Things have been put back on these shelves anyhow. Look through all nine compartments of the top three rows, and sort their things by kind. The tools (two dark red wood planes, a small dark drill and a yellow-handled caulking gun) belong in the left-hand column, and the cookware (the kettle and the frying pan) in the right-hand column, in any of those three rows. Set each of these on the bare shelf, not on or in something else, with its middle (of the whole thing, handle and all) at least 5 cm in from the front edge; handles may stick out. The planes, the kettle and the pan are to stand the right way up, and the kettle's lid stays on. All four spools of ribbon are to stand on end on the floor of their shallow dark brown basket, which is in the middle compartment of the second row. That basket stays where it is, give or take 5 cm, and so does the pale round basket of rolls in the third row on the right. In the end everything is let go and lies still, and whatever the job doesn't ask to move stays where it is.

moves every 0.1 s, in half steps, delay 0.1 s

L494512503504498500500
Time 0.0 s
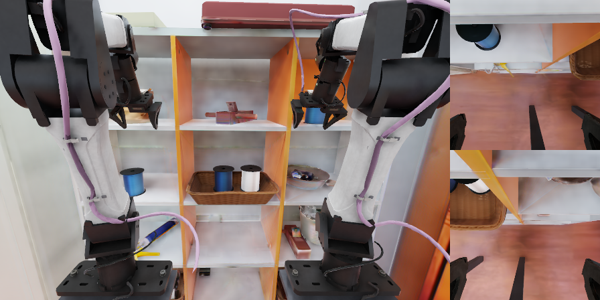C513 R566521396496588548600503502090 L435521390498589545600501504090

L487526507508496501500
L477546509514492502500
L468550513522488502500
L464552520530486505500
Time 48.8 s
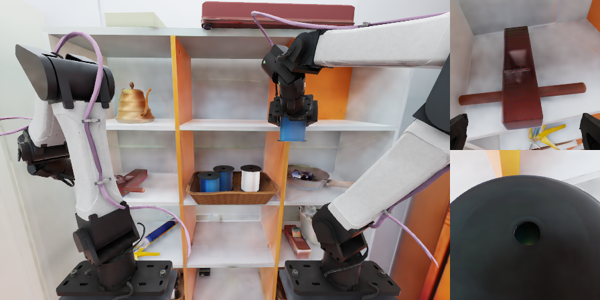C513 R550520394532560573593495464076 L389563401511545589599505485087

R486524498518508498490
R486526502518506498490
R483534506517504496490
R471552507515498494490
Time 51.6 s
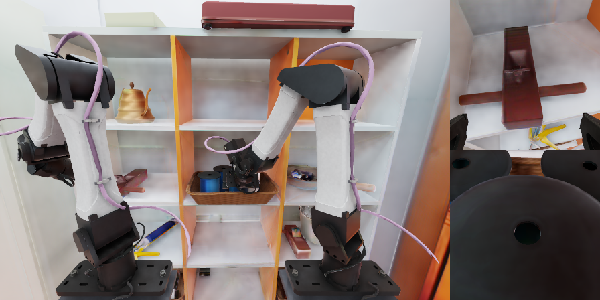C513 R513579418498555583600500503076 L389563401511545589599505485087

R518522500503500494490
R518520498503500494490
R521516496503500494490
R516502500504502496490
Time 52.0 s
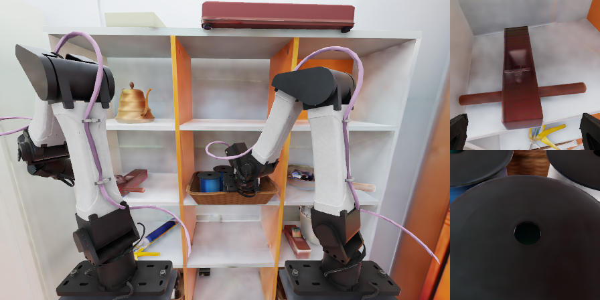C513 R513582418496555584600500505076 L389563401511545589599505485087

R510494501504502498490
R512496501
R512496499
R514496500
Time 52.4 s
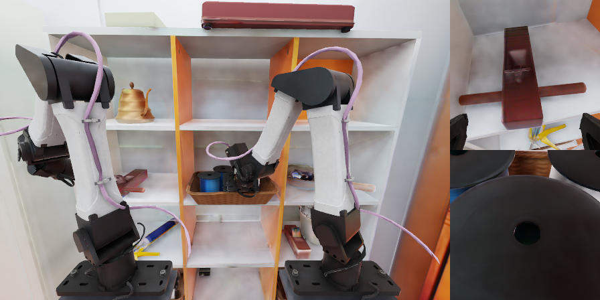C513 R512582419495554584600501506076 L389563401511545589599505485087

R514496502
R514496502
R514494502
R514496500502504496514
R514498500502504496514
R512498499500504496513
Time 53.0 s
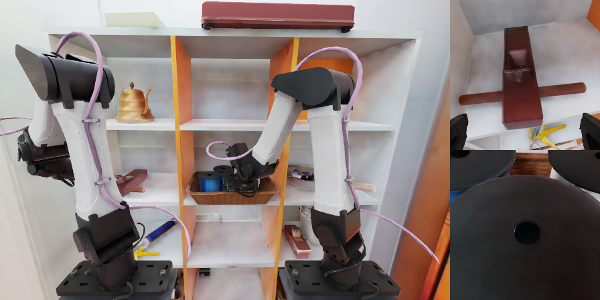C513 R512581419495553585600501506082 L389563401511545589599505485087

R510502497
R509504493
R507504493
R507504495
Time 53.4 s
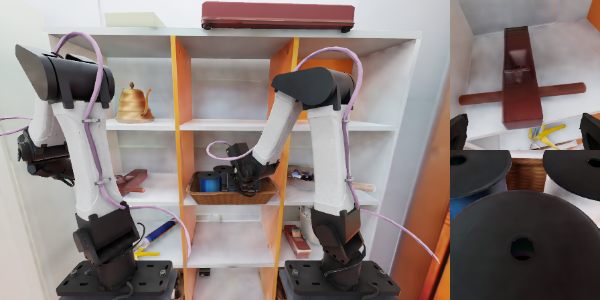C513 R513580419496552585600501504089 L389563401511545589599505485087

R504506496
R504506496
R502504498
hold
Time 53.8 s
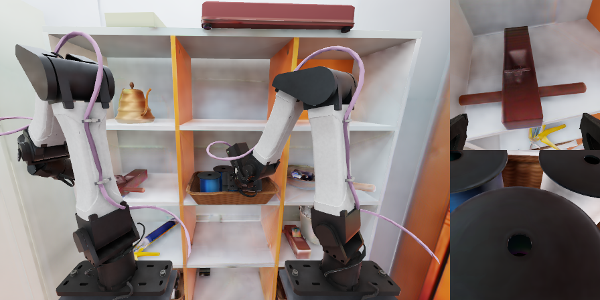C513 R514581419497553585600499504089 L389563401511545589599505485087

hold
hold
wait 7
R502490484502502502500 L498476498506500503500
R506480466502504502500 L497452494509500507500
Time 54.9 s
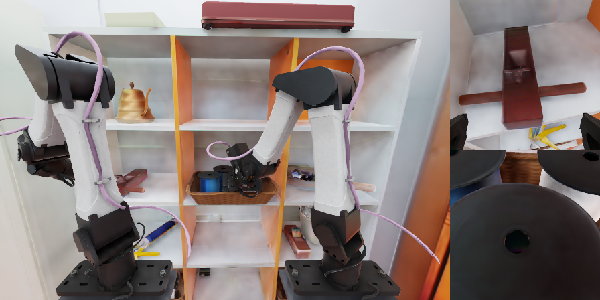C513 R514581419497554584600499504089 L389563401511545589599505485087

R508474451502506502500 L495424489515502510500
R508474445502508500500 L497404488521504512500
R509486453500510500500 L501412492519506508500
R509488455498510500500 L502408496519508508500
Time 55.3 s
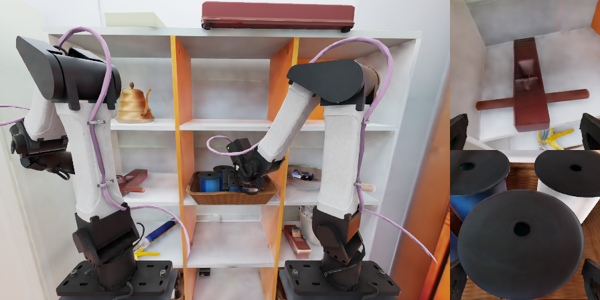C513 R514575413497551586600501503089 L387554399506541591599512488087

R509486453500510500500 L504404496521510508500
R506478450502508500500 L505396494521510510500
R506486462500508500500 L506416497517510508500
R499466470504508502500 L506398503521512510482
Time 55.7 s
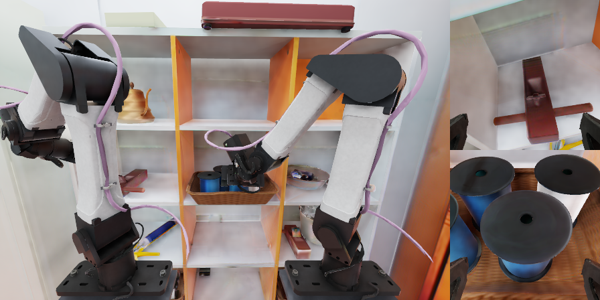C513 R513569406497549587600504502089 L386541398505533594597520488087

R491446473505510507500 L505378507523514513482
R482436480509508509500 L504370519524516515473
R483436490509510509500 L505372529522516515482
R490454497507510505500 L508390537521516512490
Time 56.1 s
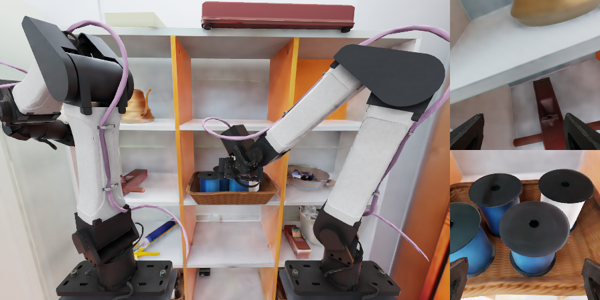C513 R510561403496545589600508501089 L384525400506524597594530487057

R496478496502508500500 L509426529513514506500
R500488496500506500500 L507438543513516508482
R500492498 L502444557511516507482
R498492500 L498438572513516510491
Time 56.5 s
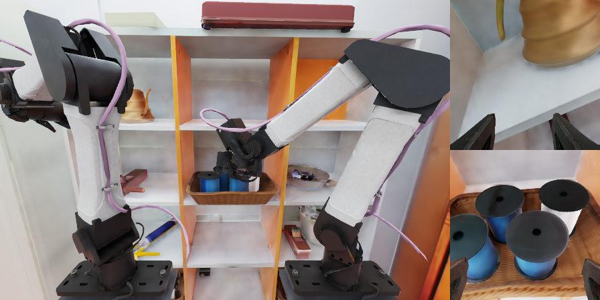C513 R510557402497544590600509499089 L385513404510517598591538484039

R496492502 L498450556511512507500
R496492502 L493452558511510509500
R496490502 L491454565511510509500
R496492502 L487448581513510512500
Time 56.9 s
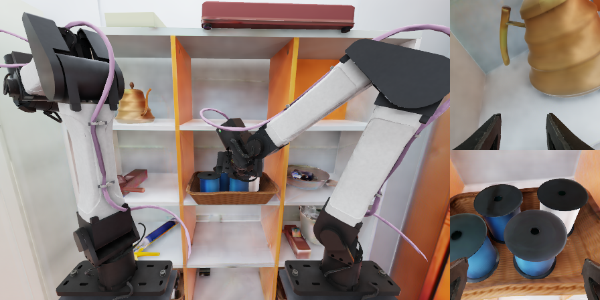C513 R510557402498544590600509498089 L385505413516512598588544480034

R498496502 L491462561511506507500
L487468557509504507500
L486468555509504507500
L481466560511504509500
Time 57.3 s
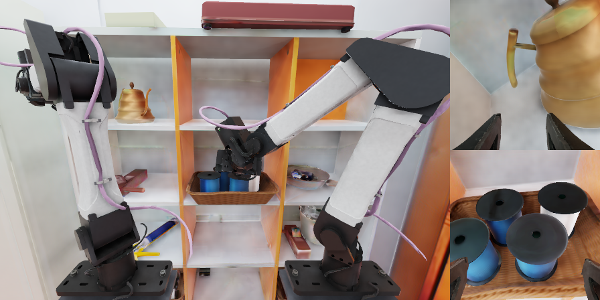C513 R510556402498543590599510497089 L384500422520508598584550478034

L488474555509504507500
L489482547507502505500
L490484539506502503500
L490486535506502503500
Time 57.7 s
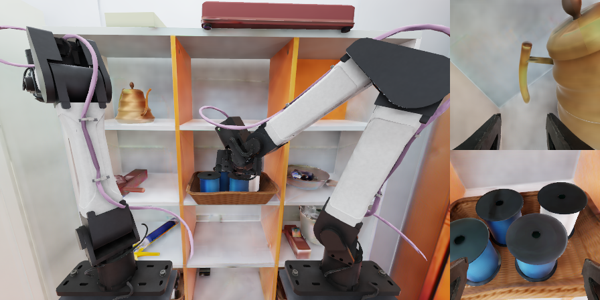C513 R510556402498543590599510497089 L382496430523505597581554478034

L490488531
L490490531504500500500
L490492531504500500500
L492492531504500500500
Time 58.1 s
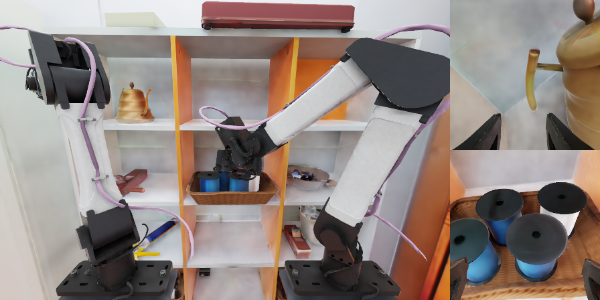C513 R510556402499543590599510497089 L382494433524503597580556478034

L493494527
L494496521
L492498517
L492500515
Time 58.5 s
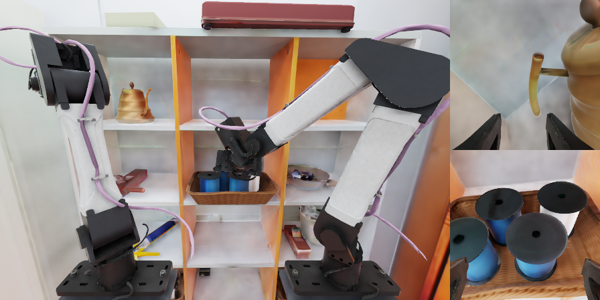C513 R510556402499543590599510497089 L382493435525502597579557478034

L492500515
L495502511
L497502508
hold
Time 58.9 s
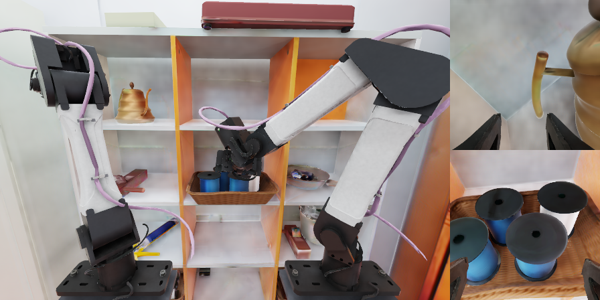C513 R510556402499544590599510497089 L381494436524502597580556479034

hold
hold
hold
hold
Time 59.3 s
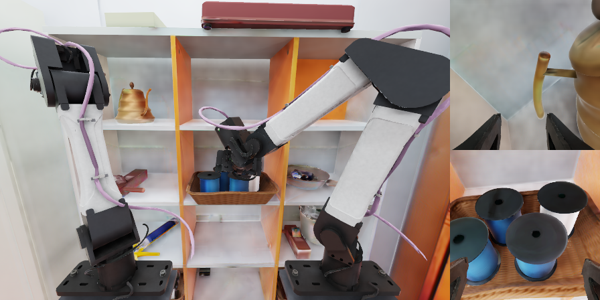C513 R510556402499544590599510497089 L381493436524502597580556479034

hold
L506506515500504502500
L511512531500508502500
L515516544500512502500
L517520546498512502500
L517518544500512502500
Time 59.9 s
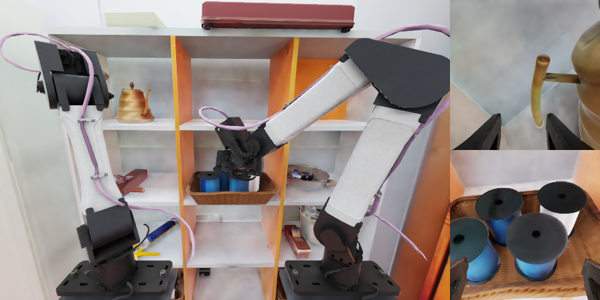C513 R510556402499544590599510497089 L382495442528502596579556476034

L518516540500512502500
L518514540500514502500
L517514542498516502500
L520512538498516500500
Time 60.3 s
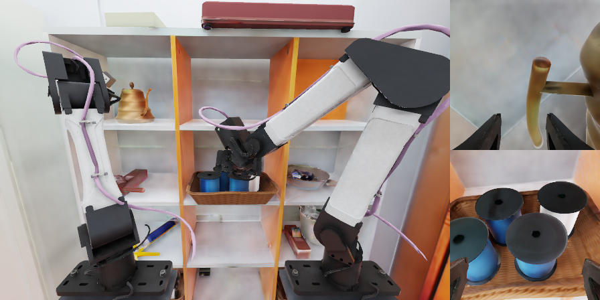C513 R510556402499544590599510497089 L384497450533501594577557472034

L522514535498516500500
L521514527496516498500
L519512524496514498500
L513512512494512497500
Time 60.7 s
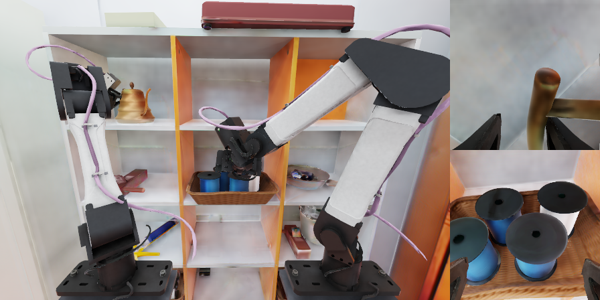C513 R510556402499544590599510497089 L387497456539501592574559468034

L510512503494508497500
L506512497494506497500
L507512495496504498500
L506512497496504498500
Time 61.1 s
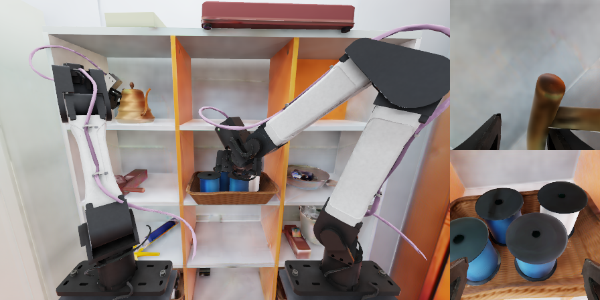C513 R510556402499544590599510497089 L387497458541501591574558466034

L504512496496504498500
L504510496
L504510496
L502508498498502500465
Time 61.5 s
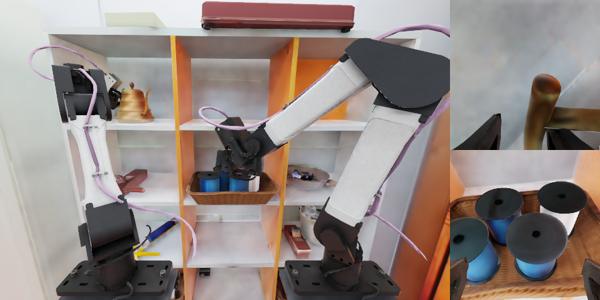C513 R510556402499544590599510497089 L388497457542501591574558465034

L500508498498502500465
L498502500500498500486
L498498500502498502486
L498498500502498502486
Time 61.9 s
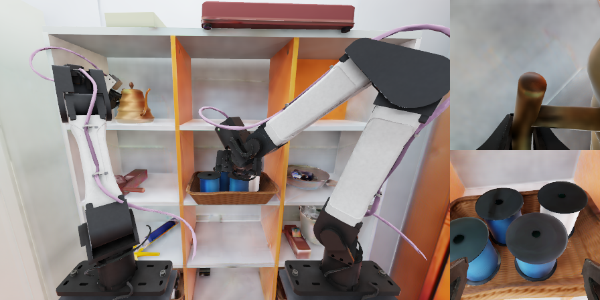C513 R510556402499544590599510497089 L388499457543502590574556463014

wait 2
L498484500
L498470500
L498446500
L498420500
L500422498
L507428491
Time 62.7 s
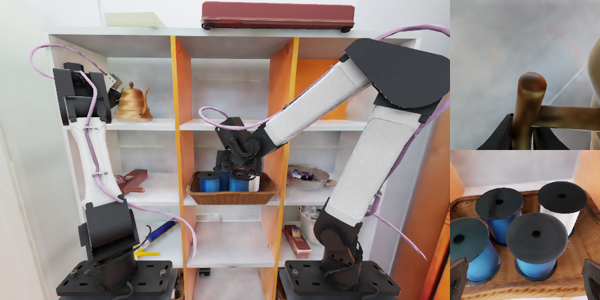C513 R510556402499544590599510497089 L387497459543504590573557463014

L514438483
L512444485
L512440485506502499490
L512438485506502499490
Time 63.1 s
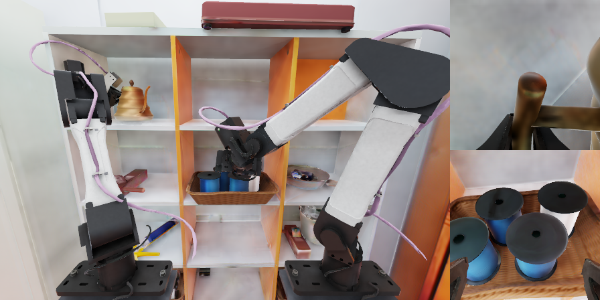C513 R510556402499544590599510497089 L387496459543505590573556462014

L512442487508502499490
L509460491
L507482493
L507484493
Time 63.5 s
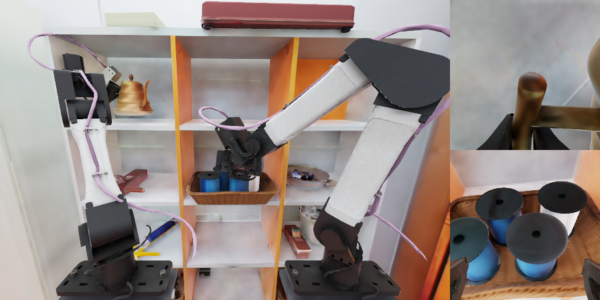C513 R510556402499544590599510497089 L388491458542503590574556463014

L505486494
L505488494
L505490494
L503492494
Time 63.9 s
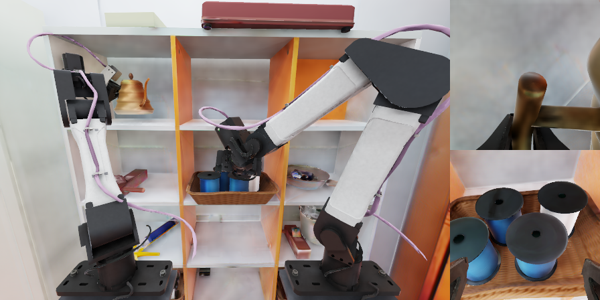C513 R510556402499544590599510497089 L388490458543502590574556463014

L502492496
L500494496
L500496496
L500496496
L500496496
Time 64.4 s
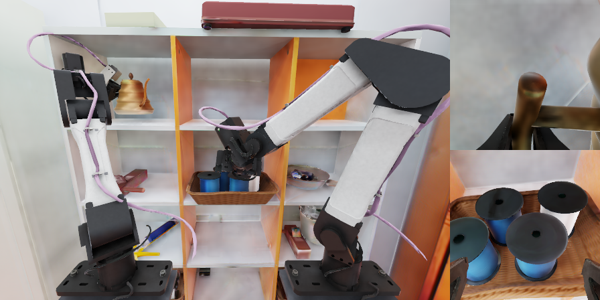C513 R510556402499544590599510497089 L388490458544502590574557463014

L500494496
L500496498
hold
hold
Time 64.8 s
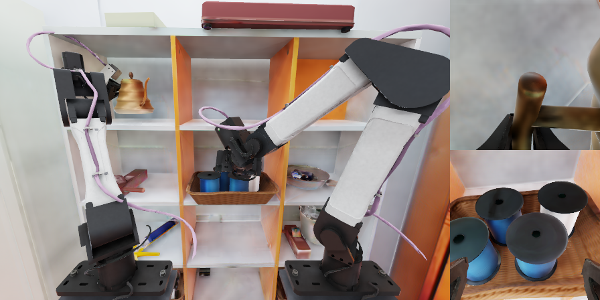C513 R510556402499544590599510497089 L389489458544502590573557463014

L498504502
L498504502
L506508487498502500490
L515514472496506500490
L532508449498510500490
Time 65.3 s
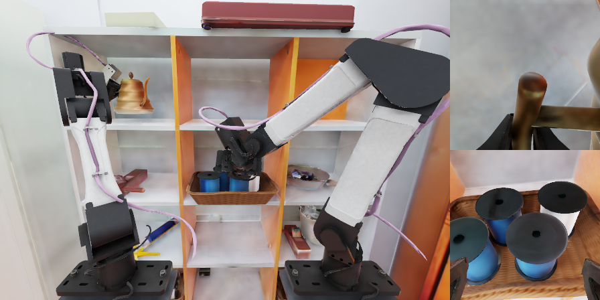C513 R510556402499544590599510497089 L389490457544503590574556462014

L548492433502516502490
L561482424506518505490
L567476421507522507490
L569482423506522505490
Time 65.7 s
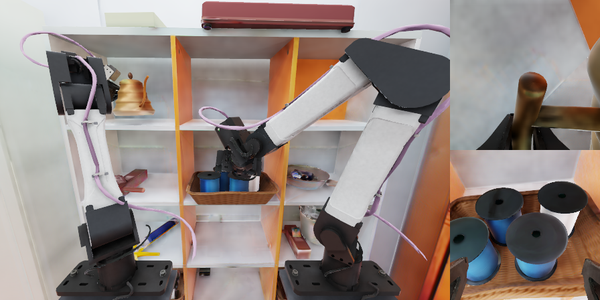C513 R510556402499544590599510497089 L395491447547504588574553458014

L565492427504520502490
L560502430500518500490
L558508434498518498490
L539510458498514498490
